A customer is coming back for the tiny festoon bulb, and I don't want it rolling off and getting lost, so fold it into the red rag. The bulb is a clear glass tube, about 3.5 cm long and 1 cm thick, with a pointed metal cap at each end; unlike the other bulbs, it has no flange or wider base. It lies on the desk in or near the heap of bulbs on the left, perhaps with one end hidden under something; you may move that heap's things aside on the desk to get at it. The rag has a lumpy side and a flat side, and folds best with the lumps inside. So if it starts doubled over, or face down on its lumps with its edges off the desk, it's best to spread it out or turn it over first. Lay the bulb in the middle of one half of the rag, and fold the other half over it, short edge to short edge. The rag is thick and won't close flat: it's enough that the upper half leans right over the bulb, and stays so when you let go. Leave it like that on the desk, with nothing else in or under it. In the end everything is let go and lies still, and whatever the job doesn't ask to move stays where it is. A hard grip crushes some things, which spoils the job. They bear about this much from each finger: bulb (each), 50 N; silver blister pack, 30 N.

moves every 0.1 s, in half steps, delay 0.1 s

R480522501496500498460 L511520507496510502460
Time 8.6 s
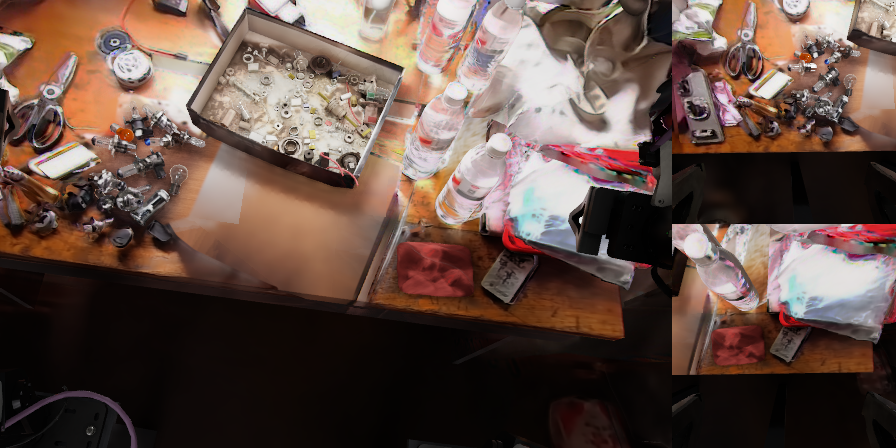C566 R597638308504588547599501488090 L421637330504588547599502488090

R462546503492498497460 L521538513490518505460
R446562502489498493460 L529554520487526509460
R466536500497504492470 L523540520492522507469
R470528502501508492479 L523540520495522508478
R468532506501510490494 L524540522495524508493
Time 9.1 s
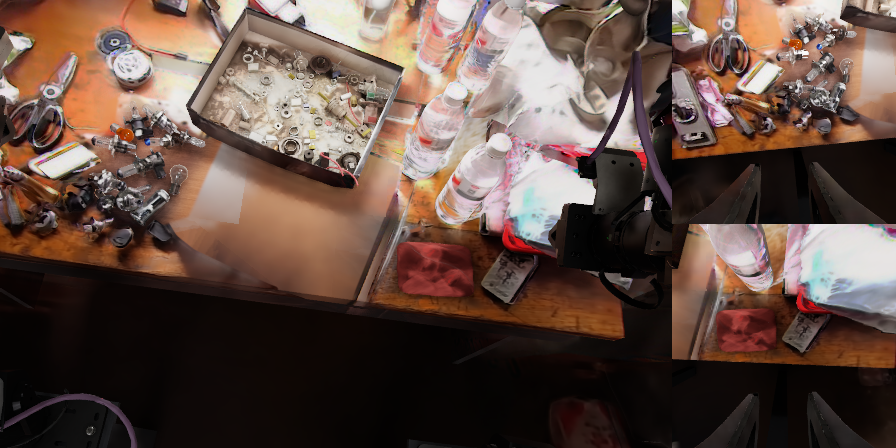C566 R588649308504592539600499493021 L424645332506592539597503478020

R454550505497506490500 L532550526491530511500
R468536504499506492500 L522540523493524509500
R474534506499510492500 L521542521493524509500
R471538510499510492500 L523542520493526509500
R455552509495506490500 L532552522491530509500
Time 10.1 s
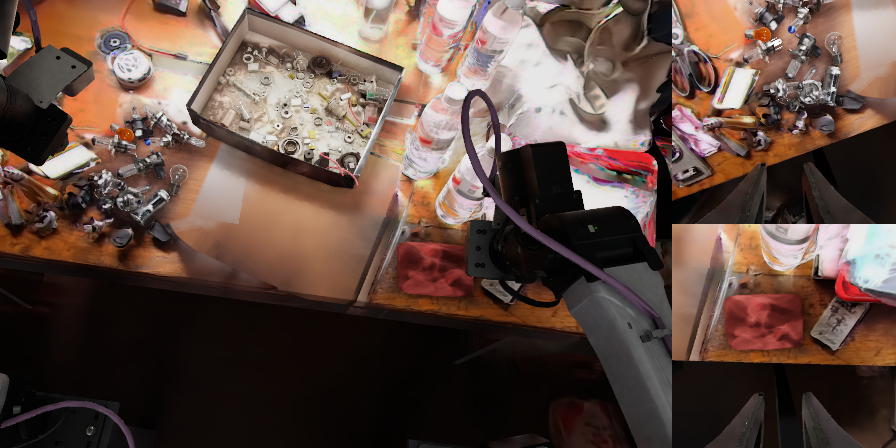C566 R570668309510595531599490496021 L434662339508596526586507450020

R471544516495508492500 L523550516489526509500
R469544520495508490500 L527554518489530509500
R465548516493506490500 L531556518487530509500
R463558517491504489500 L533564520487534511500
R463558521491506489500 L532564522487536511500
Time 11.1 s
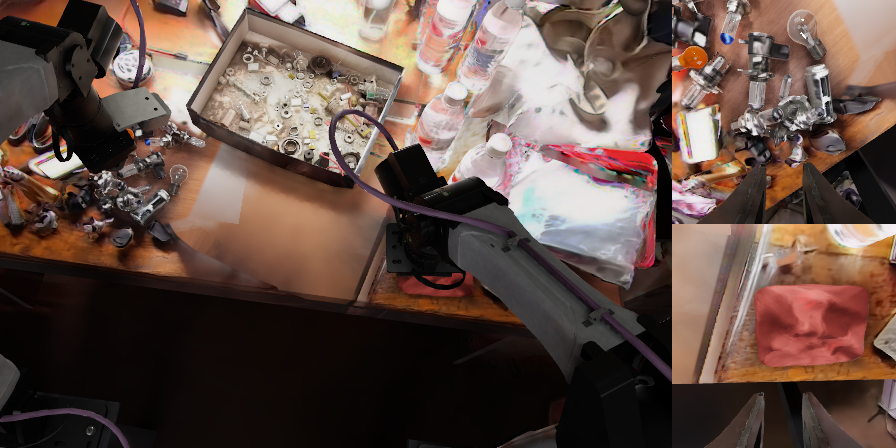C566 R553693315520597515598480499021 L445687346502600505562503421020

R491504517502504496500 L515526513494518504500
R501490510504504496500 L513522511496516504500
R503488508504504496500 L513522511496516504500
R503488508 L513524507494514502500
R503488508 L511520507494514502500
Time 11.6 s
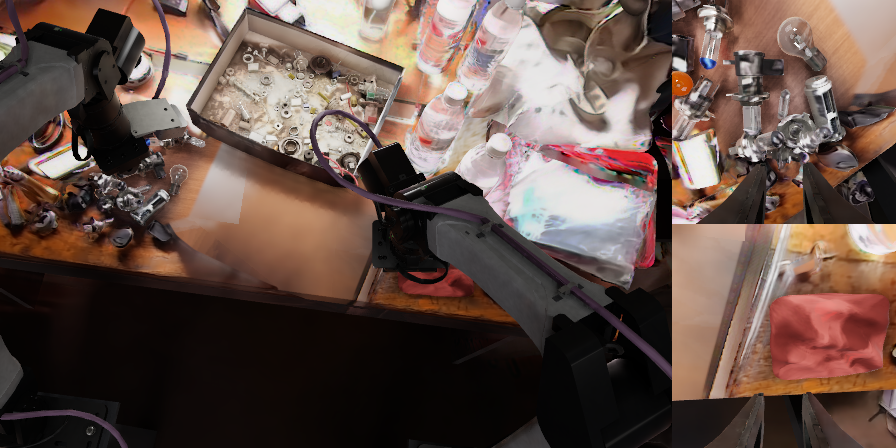C566 R552695317520597516598480498021 L447693347500600502555502417020

R502492504 L511516507496512502500
R504498496 L511514507496512502500
R503502492 L510514505496510502500
R504502494 L510514505496510502500
R502502498 L508508503496508502500
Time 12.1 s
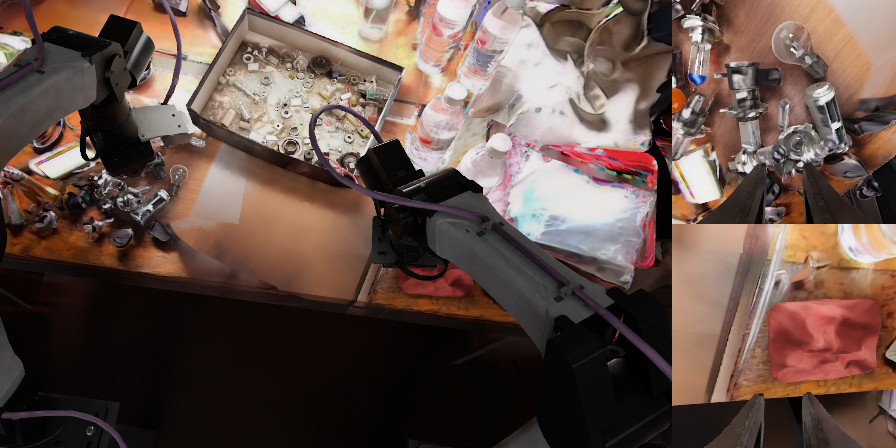C566 R552694317522596517598478496021 L448697348499600500550501414020

L506504504496506500500
L506500504
L504500500
L504500498
L504500498
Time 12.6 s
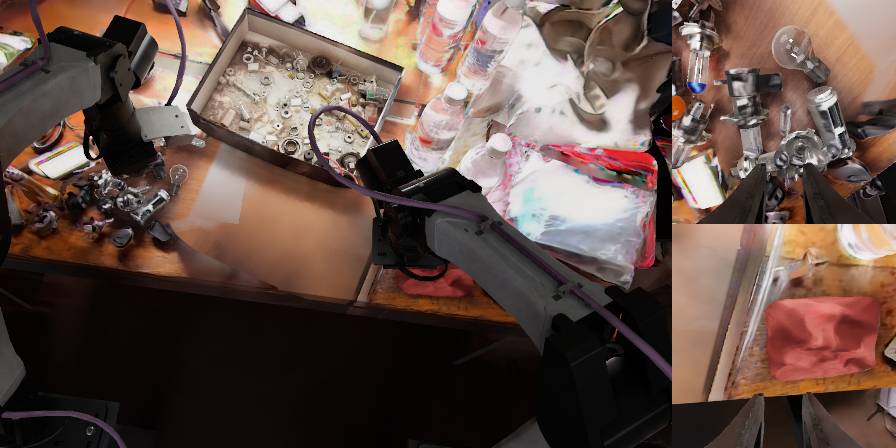C566 R552694317522596516597478496021 L448697349498600500549501413020

L504500496
L504500494
L501500492
L502500494
hold
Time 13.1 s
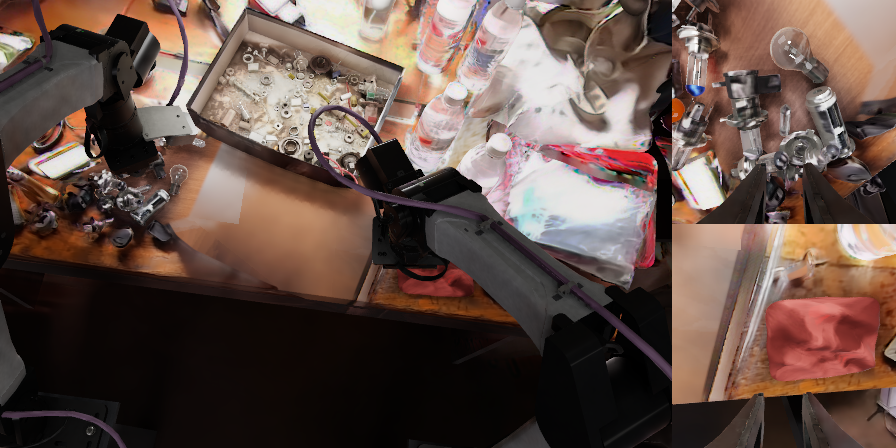C566 R552694317522596516597478496021 L448697349498600499548500412020

hold
hold
hold
R500520504500498502500 L506520504497502508493
R502542506 L508538505491504517493
R503556508500498504500 L510552505490506525500
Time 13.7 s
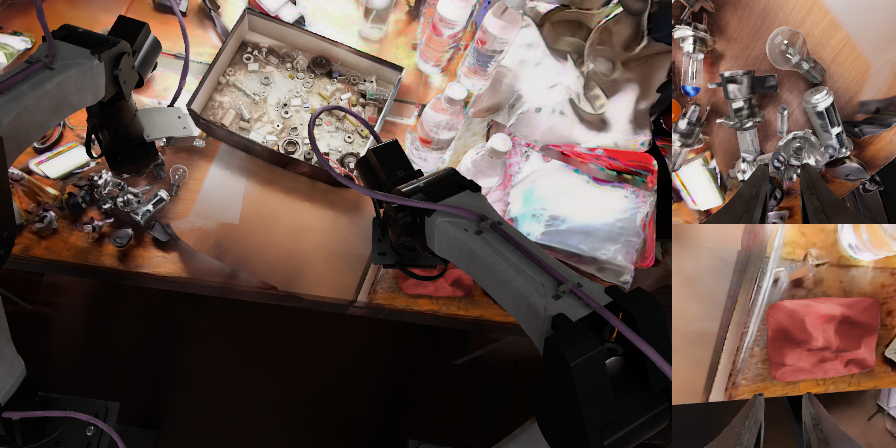C566 R552695318522596517598478497021 L450699349496600497546499411014

R504562502 L502550502490504527500
R504554504 L492536501492502525500
R502536504500498506500 L486516505497498518500
R500530502500498506500 L484504503501496514500
R500528500498498506500 L484498499501496510500
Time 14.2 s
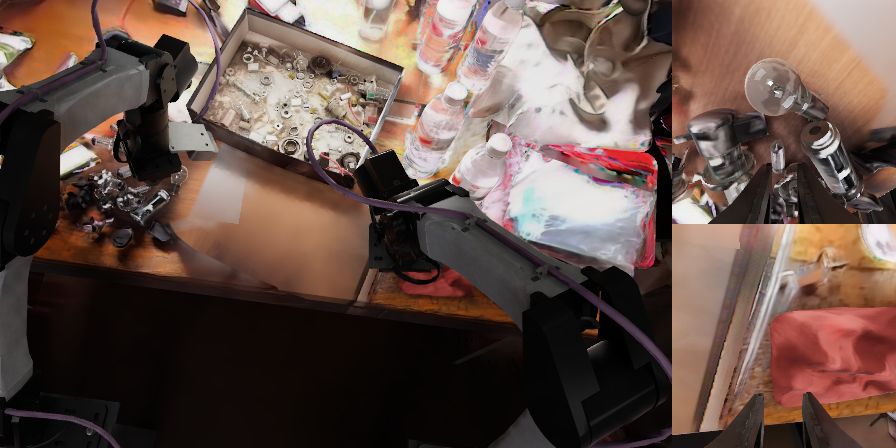C566 R552703319521596517598479497021 L452707350487599491543497410013

R502532498 L488498499501496508500
R502534494 L488498499501496508500
R504532494 L490498501500496506500
R504530494 L492498501
R504526494 L494500500
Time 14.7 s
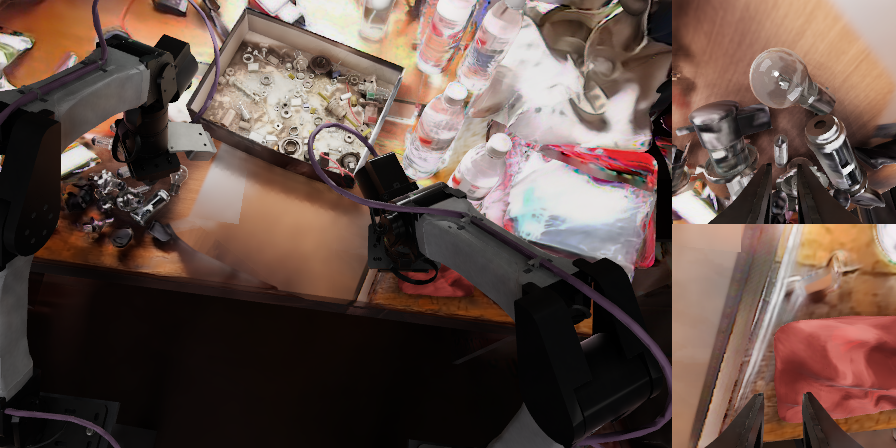C566 R552706320520596517598480497021 L451707350484598491544499410013

R503522492 L496500498
R503518490
R503514490
R503514488
R505514488
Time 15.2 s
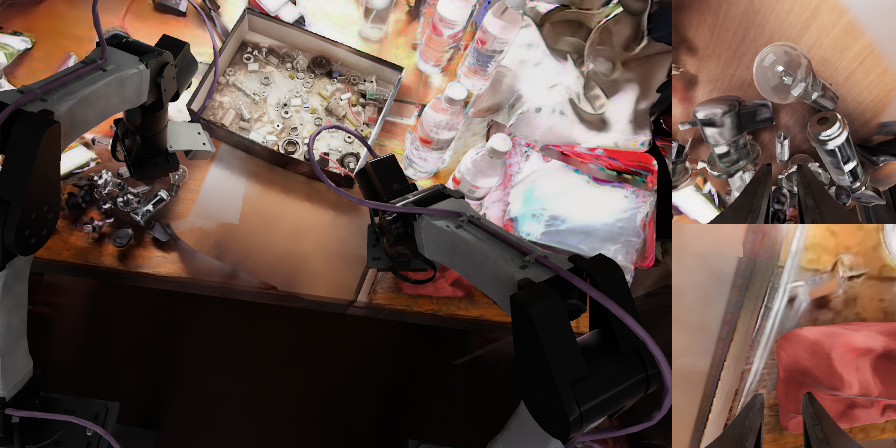C566 R552707321520596518598480497021 L451706350483598491544499410014

R505514488
R503512488
R502508494
R498502498
hold
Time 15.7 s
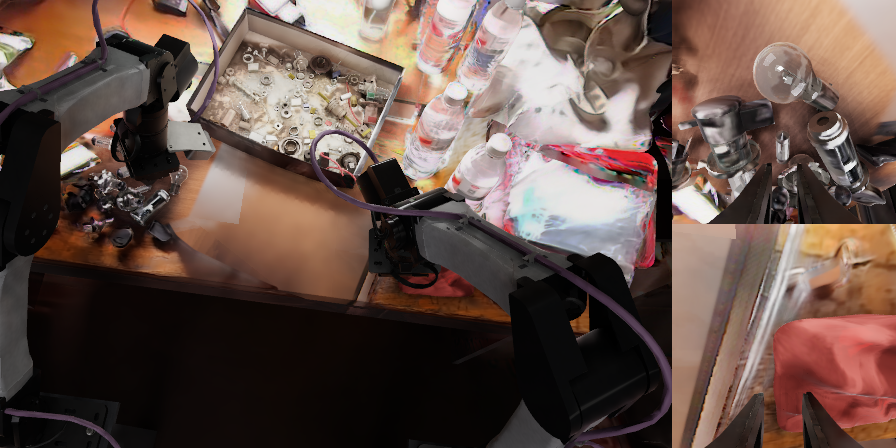C566 R553709319519597516598481498021 L451706350483598491544499410013

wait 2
R500506500 L498510498
R500512500 L498518498
R502518500 L496526498
R500520498 L496530500
R500518500 L496530502
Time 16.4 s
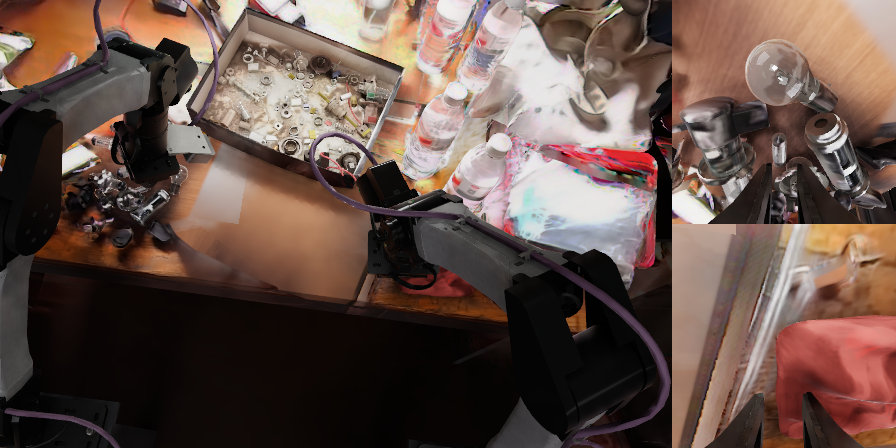C566 R553712319519597515598481498021 L450709349483598490544498410013

R500514502 L498528504
R498514502 L498522506
R500516502 L498522506
R500518502 L496522506
R498520502 L496522504
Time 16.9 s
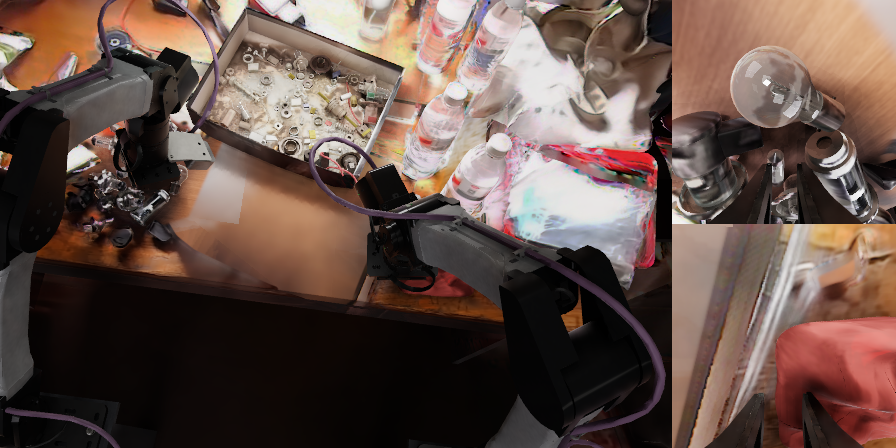C566 R553713319519597516598481498021 L450712348483598490544499410013

R498518502 L496518504
R498516500 L496514504
R498514500 L494512504
R498514500 L494512502
R498514500 L496512502
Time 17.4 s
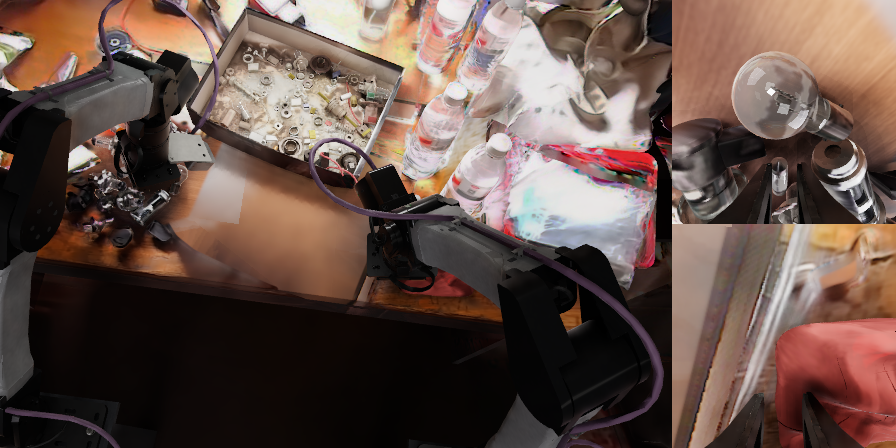C566 R553713319519597516598481498021 L450713349483598491544499410013

R498514500 L496510502
R498514500500500502495 L496510500500502500495
R498514500500500502495 L498506500500502500495
R498514500500500502495
R496514500500500504495
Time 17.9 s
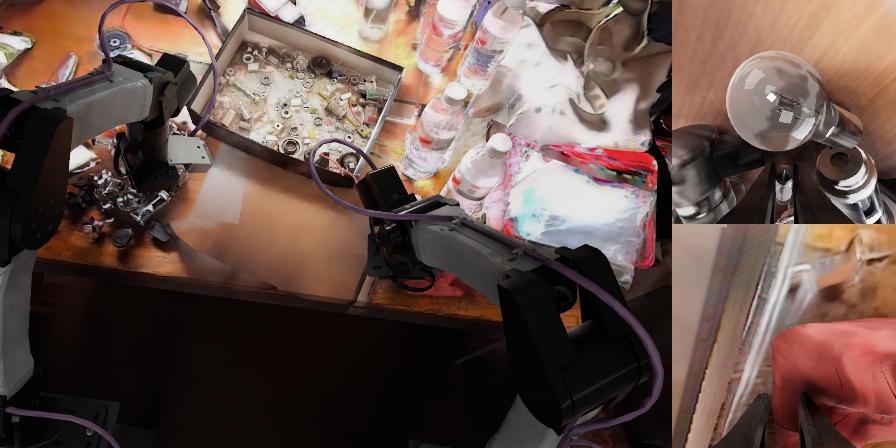C566 R553713319520597516598480498016 L450715349483598491544499410009

R496514500500500504495
R494514500500500504495
R492514501500500504495
R492514501500500504495
R494514500500500504495
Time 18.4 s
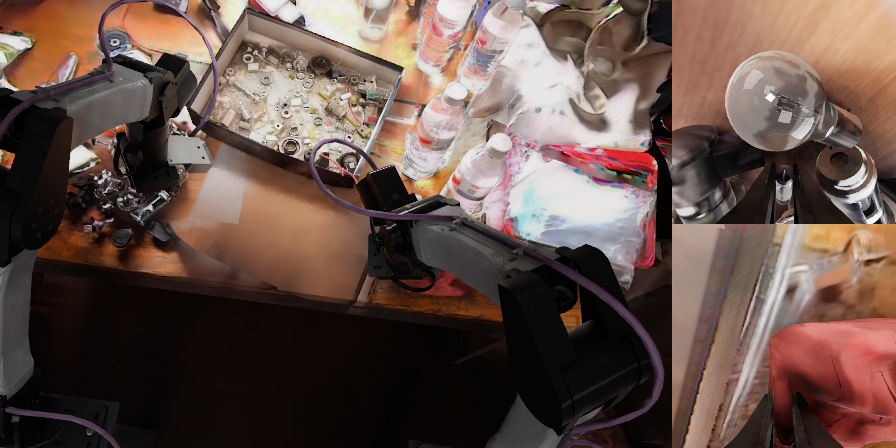C566 R554713319520597516598480498009 L450715349483598491543499410009

R494514500500500504495
R494514500500500504495
R494514500500500504508
R494514500
R494514500
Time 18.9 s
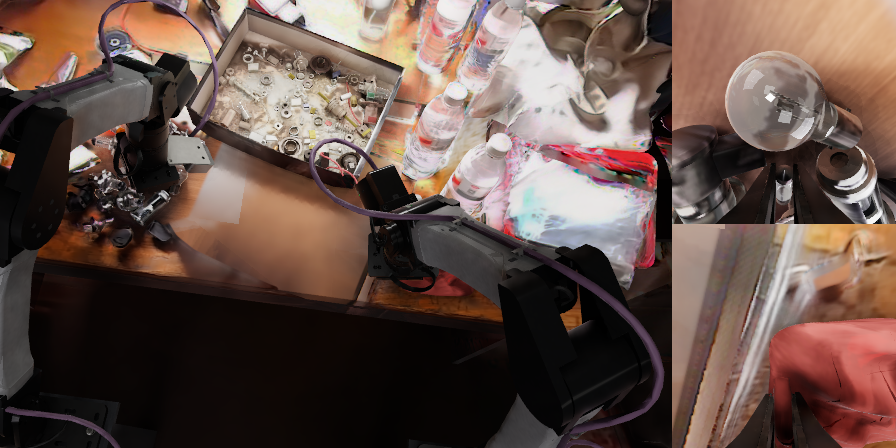C566 R553713319520597516598480498008 L450715349483598491543499410009

R494514500
R494514500
R494514500
R494514500
R494514500
R486500501500502502500 L504494504
R480484503500506502500 L508492505
R453480509500508500500 L515488509
R425478515500510500500 L519484511
R433482511500508500500 L519484511
R434486504500510498500 L517476509
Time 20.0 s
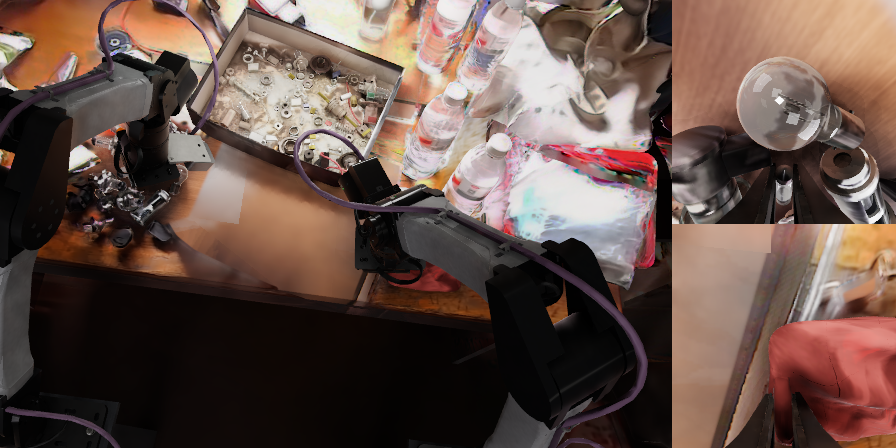C566 R544711322519597517598481497009 L450714351484598493543501410009

R438490502498512494500 L516472501
R436492506500512494500 L516470499
R426492507500510494500 L514454493494500502500
R428488505499512492500 L511438491494500502500
R438488508501512492500 L509436489494498502500
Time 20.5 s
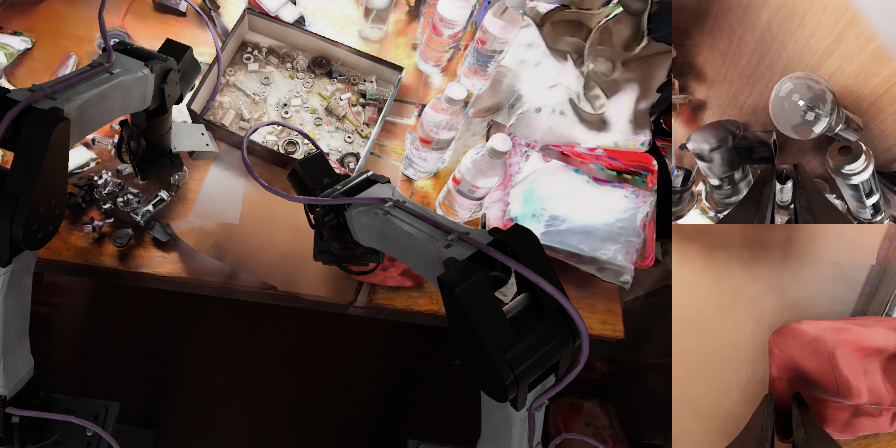C566 R530712324520597515598480495009 L452709353484598494543501410009

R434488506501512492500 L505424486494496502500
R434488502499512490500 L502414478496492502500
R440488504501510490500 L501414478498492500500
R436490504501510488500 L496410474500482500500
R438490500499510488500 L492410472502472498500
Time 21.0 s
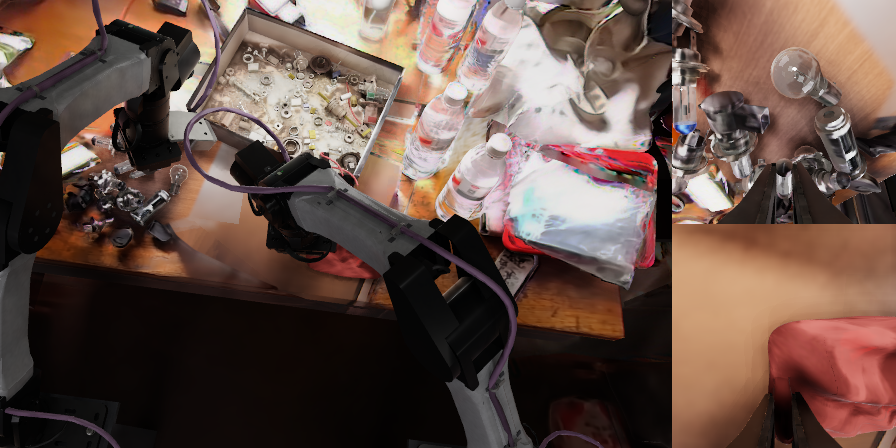C566 R514711327522596515597479492009 L451700351483598492546500411008

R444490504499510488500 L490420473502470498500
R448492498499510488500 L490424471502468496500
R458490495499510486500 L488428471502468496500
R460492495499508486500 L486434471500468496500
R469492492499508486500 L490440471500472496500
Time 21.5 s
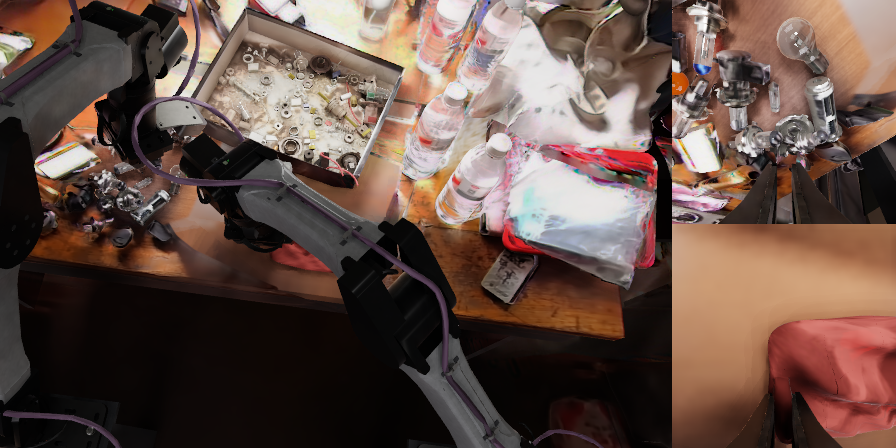C566 R499712330523596515597478488009 L449691349485599492561503420008

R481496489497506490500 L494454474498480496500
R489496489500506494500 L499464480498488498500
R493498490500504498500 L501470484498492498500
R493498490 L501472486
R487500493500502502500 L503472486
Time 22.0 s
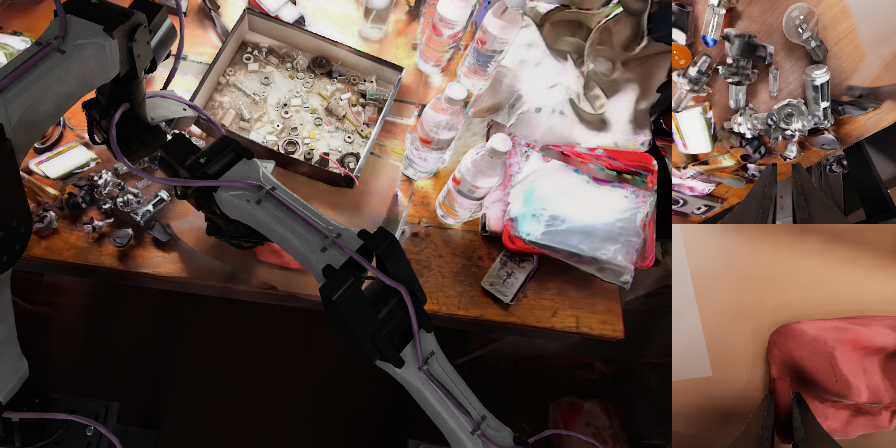C566 R496712330524596514597477487009 L448688347486599491566502425008

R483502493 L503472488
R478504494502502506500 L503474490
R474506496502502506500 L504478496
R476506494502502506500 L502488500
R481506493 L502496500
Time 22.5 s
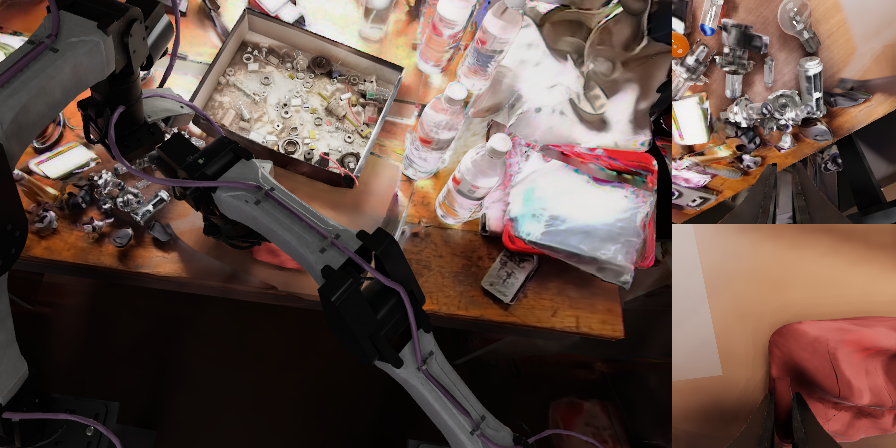C566 R494713331522596514597479487009 L448685345487599490568501426008

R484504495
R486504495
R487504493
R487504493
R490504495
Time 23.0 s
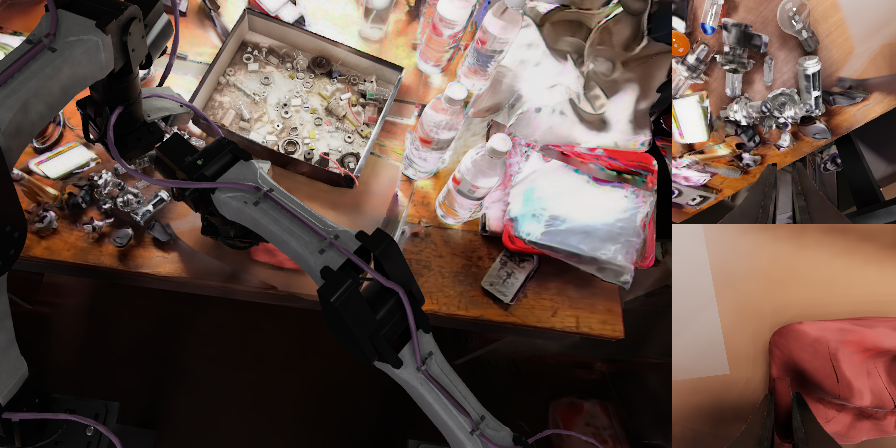C566 R493713330521597515597481486009 L448684345487599490568501426008

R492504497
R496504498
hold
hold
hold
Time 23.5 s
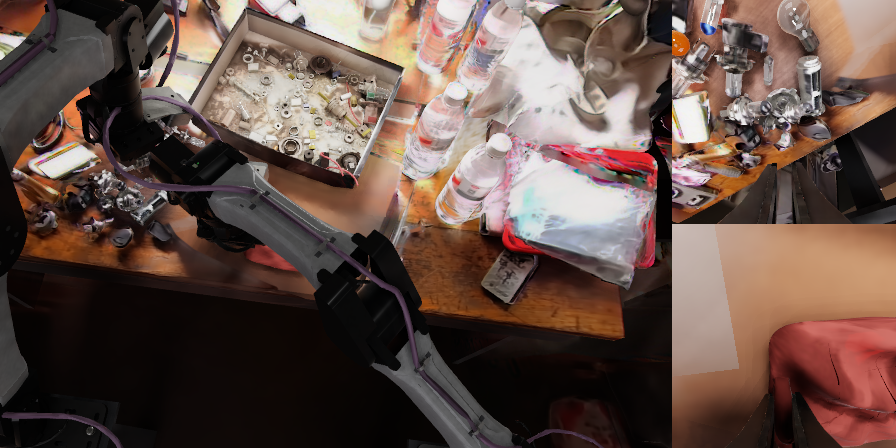C566 R492713330521597515597481486009 L448685345487599490568501426008

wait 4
R502500498498500500514 L501526514504506496507
R500500500498500500512 L502550526505510492507
R502500500500500500507 L502574532507514487505
R506500500 L500584536509514483500
R506498500 L500568530505512488500
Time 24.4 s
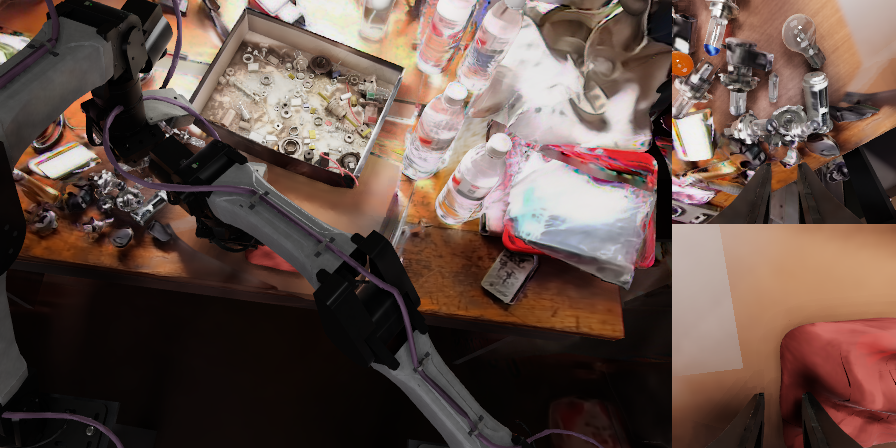C566 R492714330520597514597482486021 L448691349492600495565501424014

R504480500 L504566524503510492500
R504462500 L505564518502508494500
R504462500 L502558506498504496500
R506454500 L500560500496502498500
R506452500 L498556498
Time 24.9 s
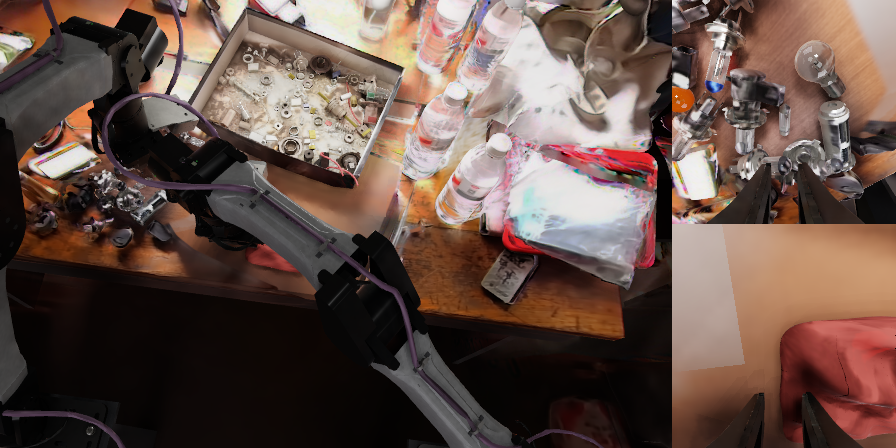C566 R491712330520597514597482486021 L449698352495600499562502422014

R506448500 L496556496494502500500
R504456502 L496548494494502500500
R508468497 L496538494494502500500
R510472497 L496530494494502500500
R508472497 L495526492492502501500
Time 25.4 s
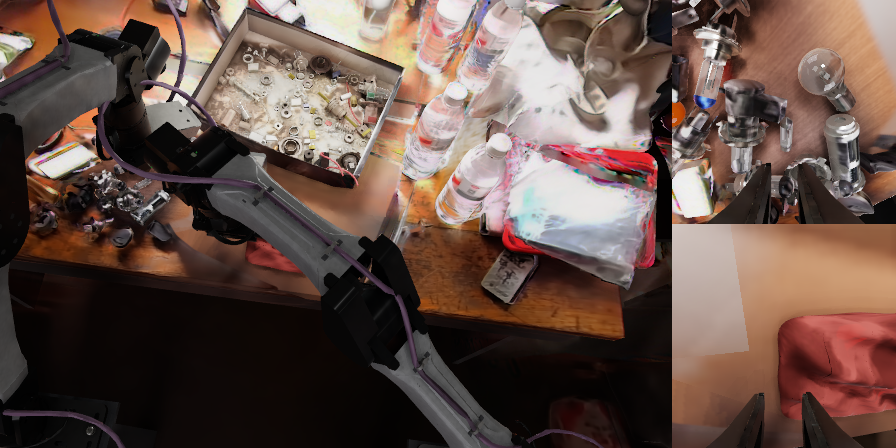C566 R491706330519597515597483486021 L449702353496600500562503421014

R508470497 L495526492492500501500
R508470499 L495526490492500501500
R508472497 L495522492494500500500
R508480497 L496514494
R510486497 L498506496
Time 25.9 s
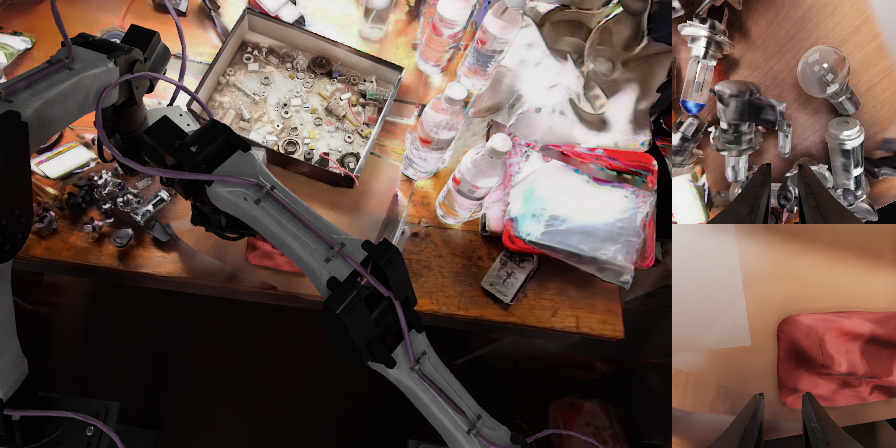C566 R491702330519597515597483486021 L449705352495600497562501421014

R510488497
R506488500
R506488500
R504490502
R504492500
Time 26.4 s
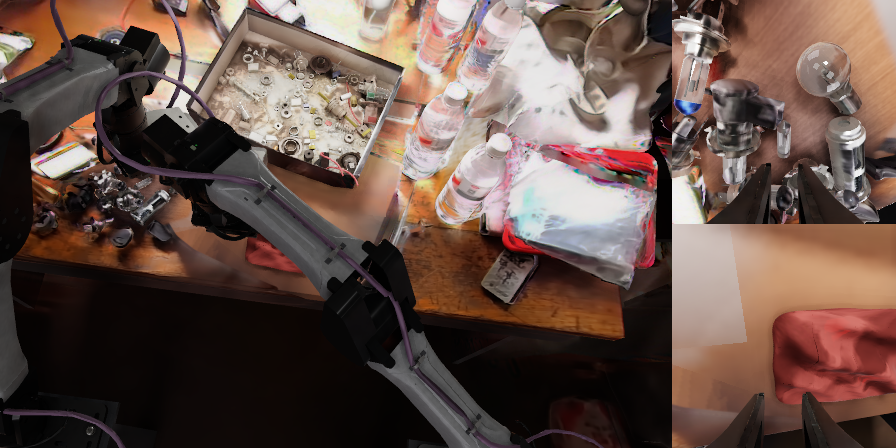C566 R491702330520597514597482486021 L448705352495600497562500421014

R504492502
R502494502
R500494504
R500494504
R500494504
R500494504
R500496504
R500496504
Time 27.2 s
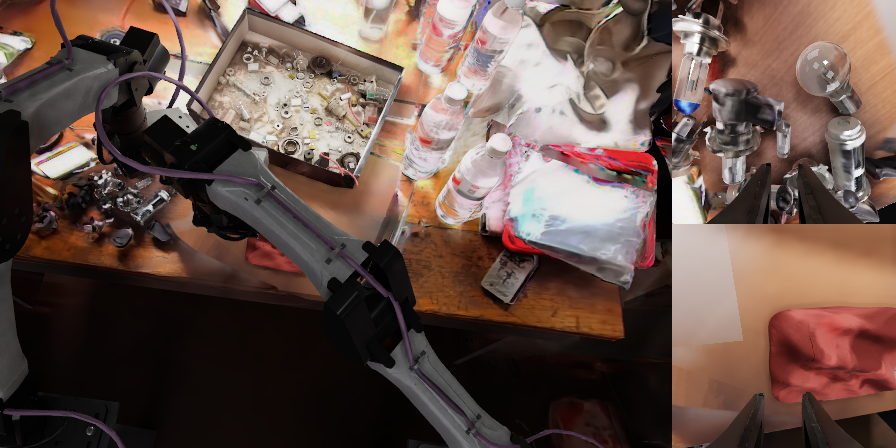C566 R492701330521597514597481486021 L448705351495600497562500421014

R500496502
R498496502
R498496502
R498496502
R498496502
R498496502
R498496502
R498496502
R498496502
R498496502
R520492499505506514500 L502512500506500506500
R540490495508510528500 L502526498513500511500
R552482492515514541500 L500530500515500511500
R528466522526516562500 L501520512517500509500
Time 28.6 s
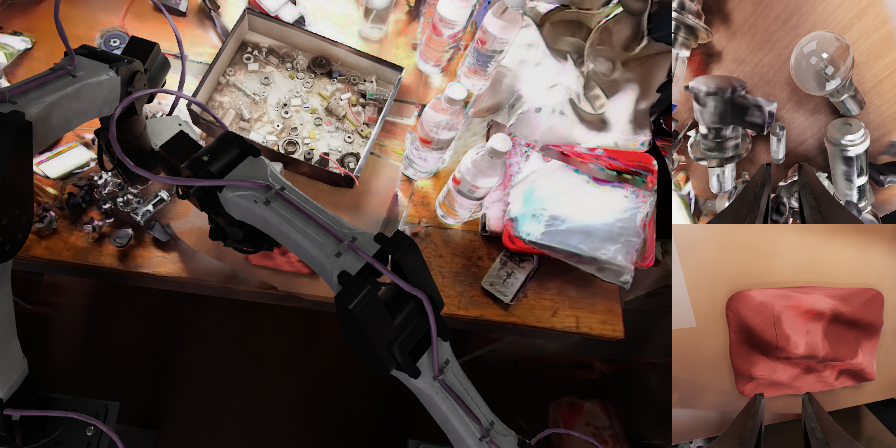C566 R500703324523597511597479485021 L448710349494600496561501421014

R516476531529516566500 L502508526516498505500
R515492521524514562500 L500508526514498503500
R517504515522512559500 L499512520510498503500
R521504511520512559500 L497520512506498504500
R523500512522512561495 L497516508504498504500
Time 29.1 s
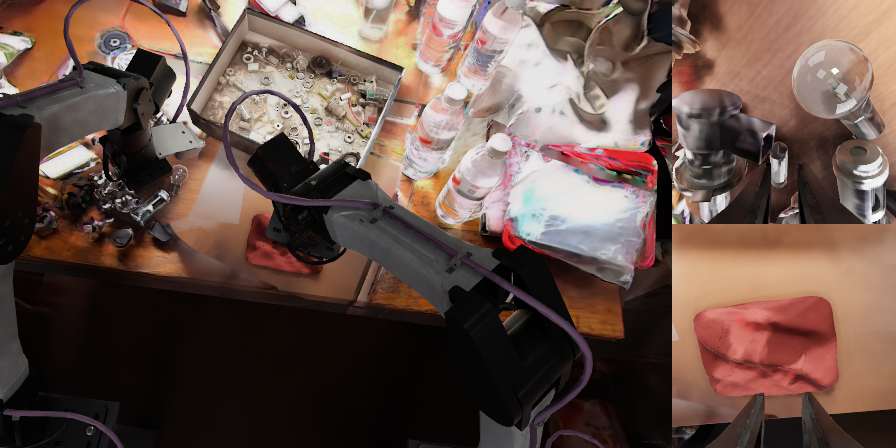C566 R514700323493597523595514471021 L448713351493600502561506421014

R523496514524512561495 L496512506
R525500512524512561492 L496506506
R523502512524510561493 L496502506
R521502513522510557494 L496502506504498504495
R515498513522506553495 L498502504502498504495
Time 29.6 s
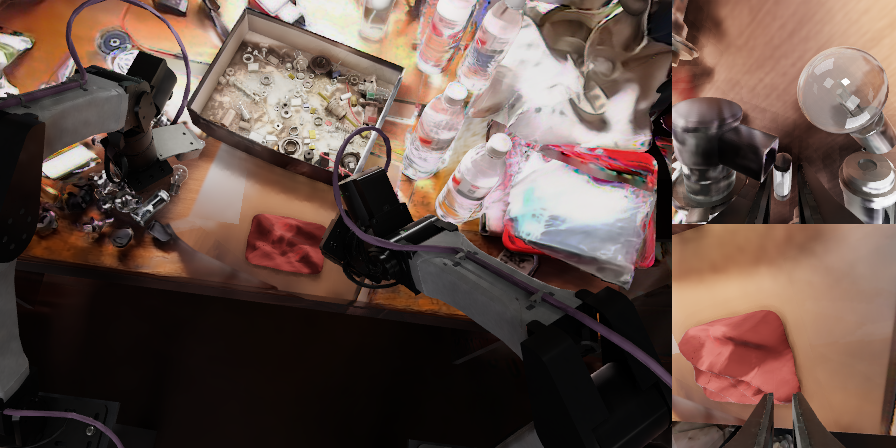C566 R528703322469589534582543462007 L448715351492600503561507421013

R505492516521504547495 L498502502502500502494
R491486515519500537500
R489484513516498531500
R493486511516498529500
R500490504512500527500
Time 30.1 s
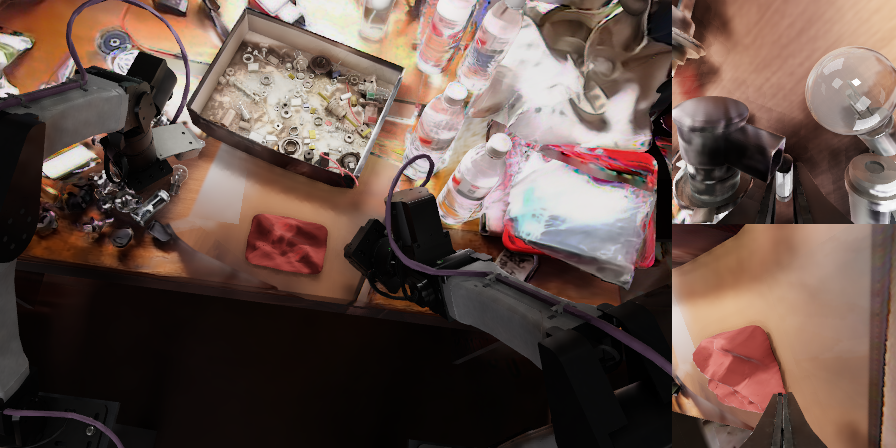C566 R531704323456579543571559463000 L448715351491600503562508422009

R504494502510500523500
R500492502510500523500
R500490502512500523500
R502492500509500521500
R496490500509498517500
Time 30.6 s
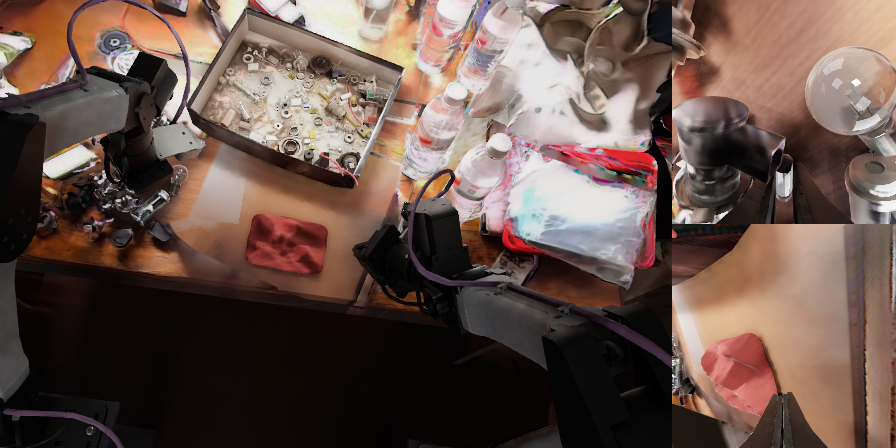C566 R535706323451574546564566462000 L448715351491600503561508422009

R490486503509496515500
R486488501507494512500
R488490499505494510500
R492494497505496510500
R492494497503496508500
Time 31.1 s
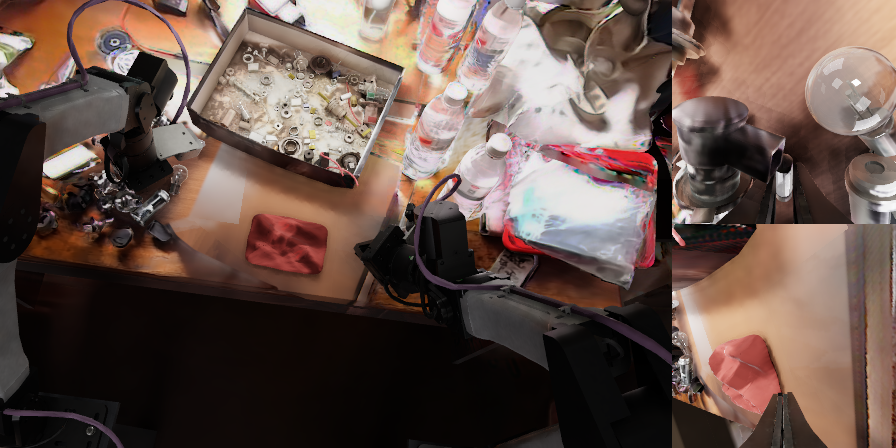C566 R534704323449571548562569463000 L448715351491600503561508422009

R494496496503498508500
R494496500
hold
hold
hold
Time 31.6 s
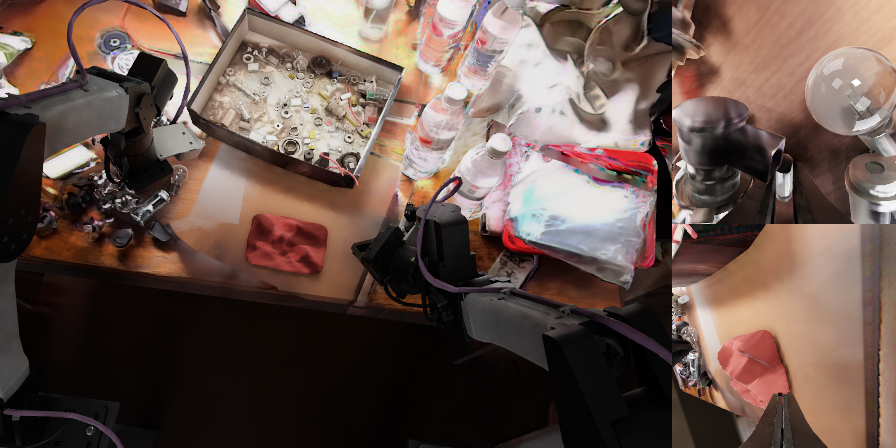C566 R533704323446569548560572465000 L448715351491600503561508422009

R502504498
R502504498
R502504498
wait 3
L500484496
L502466496
L502446496
L504424496
L510390497
L516362503506500498500
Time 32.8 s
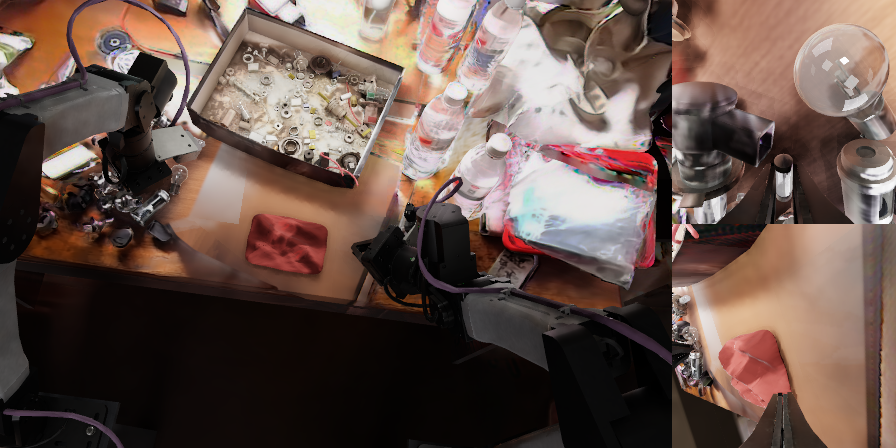C566 R533704323445569548560572465000 L447713350490599500561507421009

L541362491506490496500
L560378472502478496500
L575412457498470496500
L581436450496462496500
L579446455498458494500
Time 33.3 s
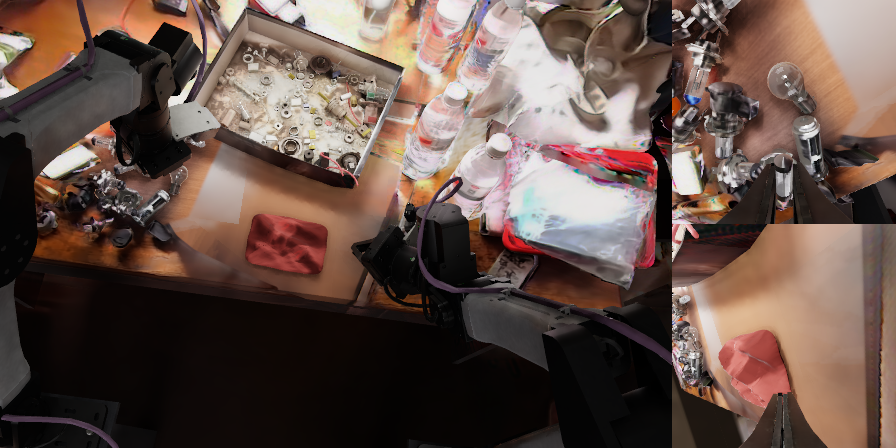C566 R533704323446569548560572465000 L460695347490599502567508426009

L552454470500464494500
L554462474500464494500
L562468470497462492500
L580470467497460492500
L568478469497468492500
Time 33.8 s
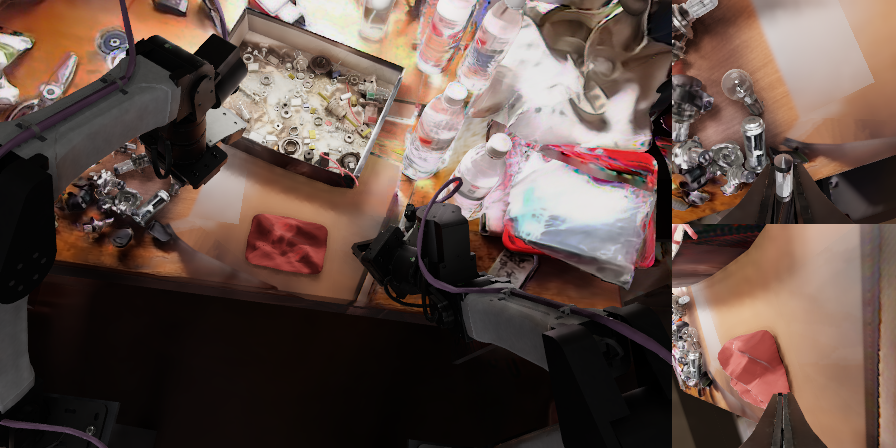C566 R533704323446569548560572465000 L470691342490599501579509439009

L568486467496468494500
L566490467494466494500
L572490469496464494500
L582494462495464492500
L585496458495464492500
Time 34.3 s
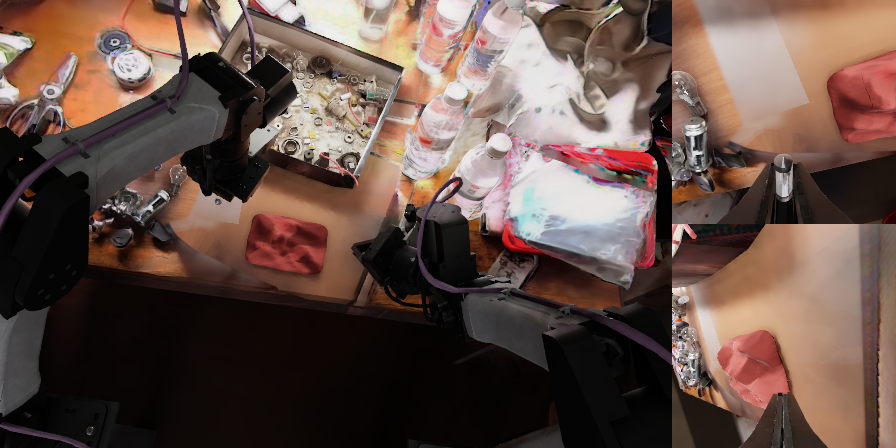C566 R533704323446569548560572465000 L484692337492600500588507453009

L576494465496466494500
L574498467496466494500
L570500467494466494500
L566500467494470494500
L548496475496476496500
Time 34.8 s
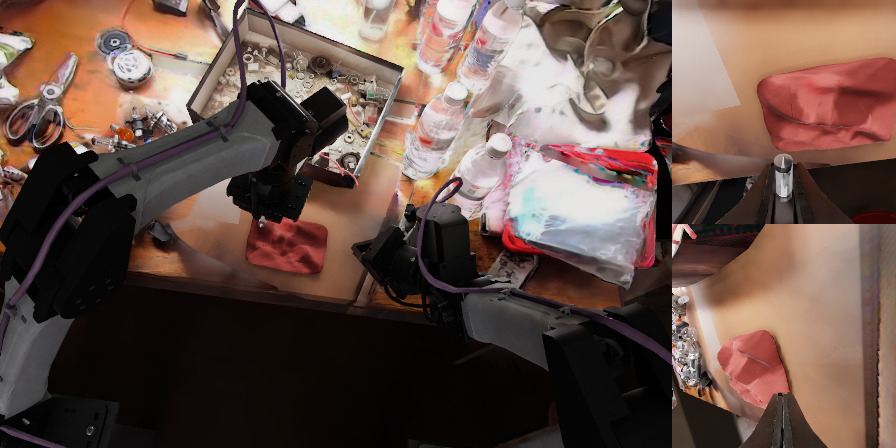C566 R533704323446569548560572465000 L501695330495600498595505470009

L539494479496478496500
L533492482496480496500
L535492484496482496500
L533492484496486498500
L527492484496488498500
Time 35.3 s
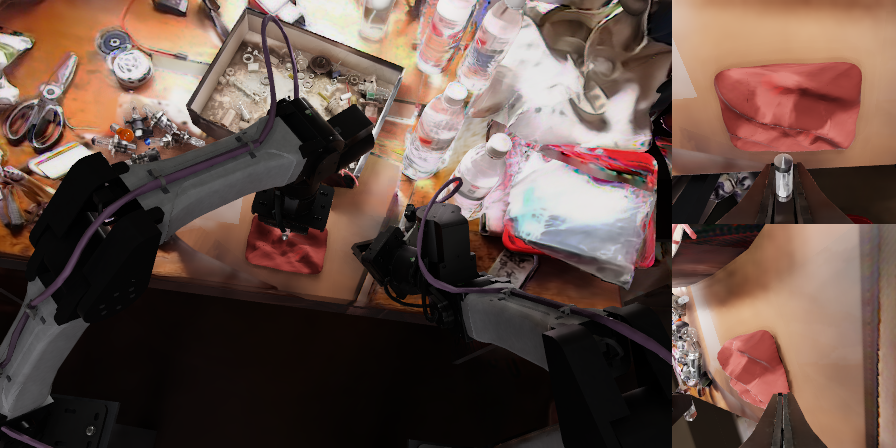C566 R533704323446569548560572465000 L508697327496600498598503479009

L521490487496490498500
L517488487496490498500
L519488489496492498500
L521490487496492498500
L517490487496494498500
